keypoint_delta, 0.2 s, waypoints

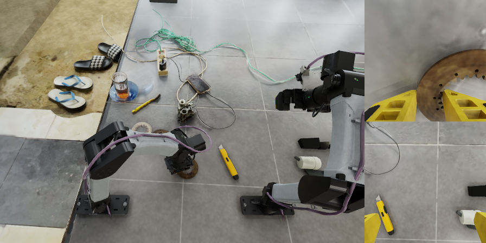R 392 551 417, 0 89 45, 100 1 -2, 94. L -2 849 292, 1 100 -1, 94 0 34, 25. Camera 861, 1 85 53, 100 -2 0

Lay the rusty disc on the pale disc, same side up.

L497499499472500491520499508
